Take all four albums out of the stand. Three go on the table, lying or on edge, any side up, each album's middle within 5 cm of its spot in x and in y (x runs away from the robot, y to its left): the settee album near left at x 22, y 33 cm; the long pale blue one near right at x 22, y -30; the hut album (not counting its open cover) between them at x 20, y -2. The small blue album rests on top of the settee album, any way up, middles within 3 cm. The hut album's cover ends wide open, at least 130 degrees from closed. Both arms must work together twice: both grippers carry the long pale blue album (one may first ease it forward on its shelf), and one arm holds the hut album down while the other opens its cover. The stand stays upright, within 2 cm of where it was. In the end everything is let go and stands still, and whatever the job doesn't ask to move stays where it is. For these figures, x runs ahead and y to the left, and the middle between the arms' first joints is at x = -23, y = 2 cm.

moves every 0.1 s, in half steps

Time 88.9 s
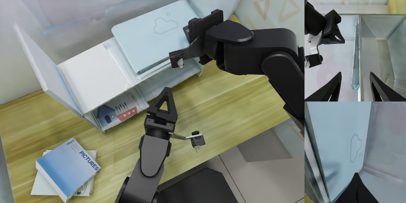C571 R520602335456554572471416545000e604599272 L510612296523500597500600500047e458616184

R445496542474500485500
R446494539480502491500
R440482538481500493500
R444498540474498485500
R447498537478500490500
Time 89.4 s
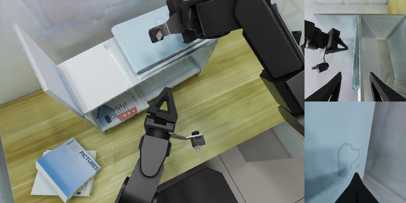C571 R511602346465572560462430561000e588588282 L510612296523500597500600500047e458616184

R439488535480500491500
R445506532476498484500
R443510531475498484500
R453504524484498486500
R468514520491500487500
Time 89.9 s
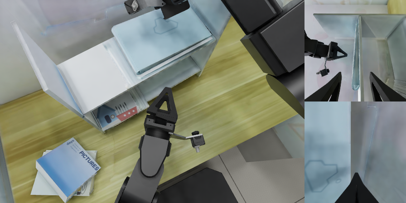C571 R501602354470583547458444572000e574571291 L510612296523500597500600500047e458616184

R475522515492498489500
R475514510494498490500e464440512
R478502509498498490500
R475498506497496492500
R476500504499498493500
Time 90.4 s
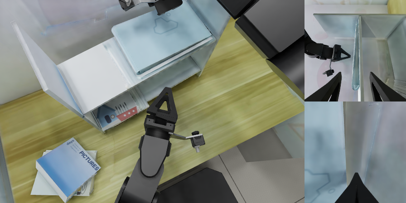C571 R498605358473587542456451575000e568559293 L510612296523500597500600500047e458616184

R479502503499498493500
R478500505499496493500
R484498506502498492500
R487492500503498493500
R488494497
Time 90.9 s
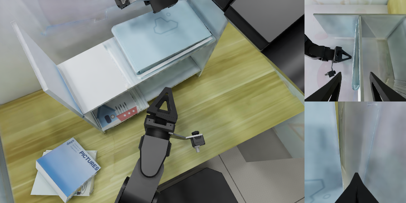C571 R496606359475588540456453576000e563553293 L510612296523500597500600500047e458616184

R490494498
R488492497
R486488496
R486488496
R490490498
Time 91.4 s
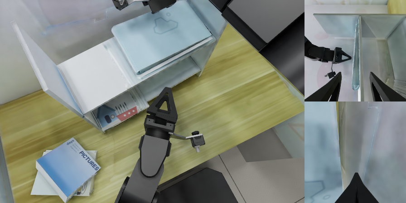C571 R495606359476588540454453575000e561552293 L510612296523500597500600500047e458616184

R496496500
hold
hold
hold
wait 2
R501516498
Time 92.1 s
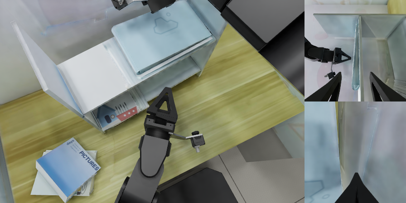C571 R495606359476588541454453575000e561552293 L510612296523500597500600500047e458616184

R501532498
R503544495
R508556488
R511552485493502497500
R511538490493502497500
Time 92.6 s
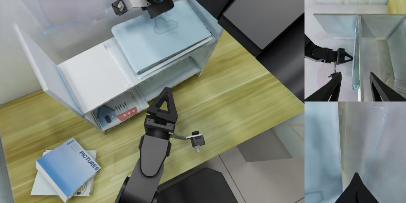C571 R494610359475587542454451574000e561554292 L510612296523500597500600500047e458616184

R507522494
R506516496
R516514481
R524514467
R514510456497498512500
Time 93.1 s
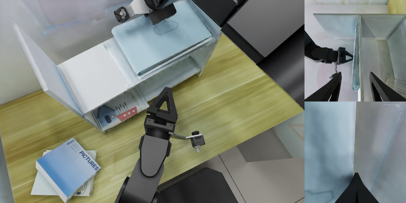C571 R497612355479589541453454575000e564561292 L510612296523500597500600500047e458616184

R526508459498498508500
R530510459497498505500
R532512460
R532514460496500505500
R534516461496500505500
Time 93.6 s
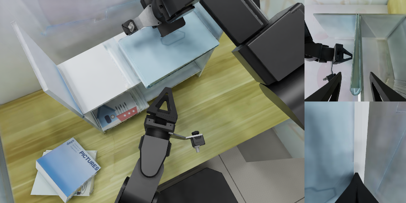C571 R501611346477588542453453574000e573575289 L510612296523500597500600500047e458616184

R524496482497502505500
R514474502e523490508
R527454499510502511500e549506503
R554444499527502513500
R571462476531500519500
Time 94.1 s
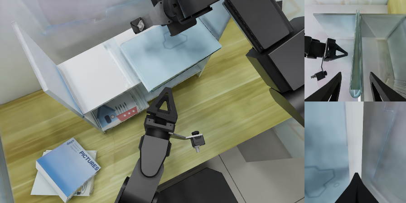C571 R507603343472582550456443570000e582581287 L510612296523500597500600500047e458616184

R571490458528500520500
R552496460521498517500
R555488464524500516500e592536468
R562480467529502518500e603532465
R564494464524498509500
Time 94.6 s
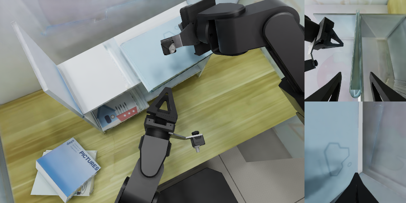C571 R519601335461565565467424556000e602593278 L510612296523500597500600500047e458616184

R559512455521498508500
R555498453526498515500
R554500455522498510500
R562510454521498508500
R555500453526498515500
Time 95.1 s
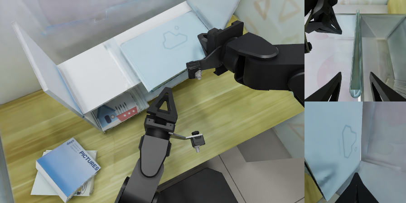C571 R528600328455548575477412542000e619599268 L510612296523500597500600500047e458616184

R553510452519498507500
R555520453519498507538
R551506458528498515538
R548520459515498505529
R538540471514498504508
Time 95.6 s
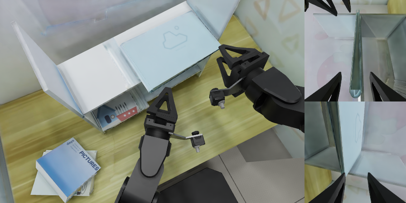C571 R540602318450524583488403520037e637601253 L510612296523500597500600500047e458616184

R522520486524498514500
R531548486511500505500
R525564494503502499500
R518540509509502500500
R514538509506502501500
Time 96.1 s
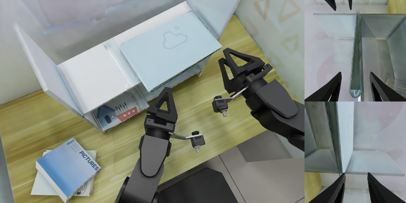C571 R543605318447506585497400505037e639603246 L510612296523500597500600500047e458616184

R510544502502502501500
R507542499502500501500
R505536498502500501500
R508536502502502501500
R506534501
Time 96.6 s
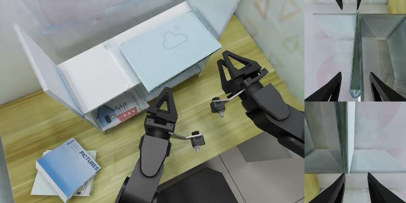C571 R543609319448499585500400499037e639605244 L510612296523500597500600500047e458616184

R505532498
R506522496
R505516494
R503514493
R505514494
R503514495
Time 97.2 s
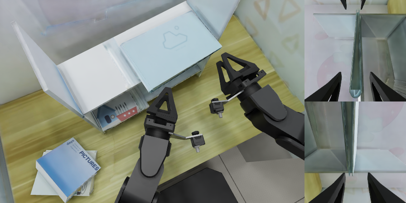C571 R544611319448500585500400500037e638606243 L510612296523500597500600500047e458616184

R504510497
R503506499
R503504499
hold
hold
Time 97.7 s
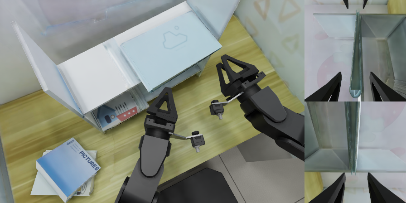C571 R544612318448501585499400501037e638606243 L510612296523500597500600500047e458616184

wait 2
R491504518502494501500 L494496513500494500500
R484506534502488501500 L486494524500486500500
R481506551501494498500 L483492536500490500500
R474490556 L487490538
R477486535 L488494525
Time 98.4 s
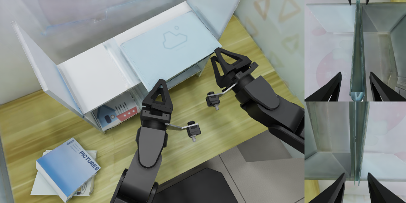C571 R541614325443501582498400499037e636606247 L506612301518500598499600500047e459615187

R477492525 L489500519
R479496526 L496498518
R482490525 L496496518
R489486515500498504463 L501492512502500496460
R495490506501498503463 L509494504500500496460
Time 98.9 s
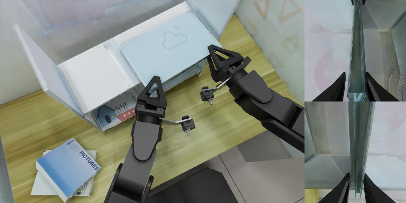C571 R538615328443501582498400500023e632606250 L503612304517501599498600500033e458614189

R497490507499500502478 L510496502500500496467
R499496506498500499488 L510494502500502496476
R497496505500500500488 L510494502500502496476
R498496504500500500488 L508494502502502496476
R500496504 L508494502
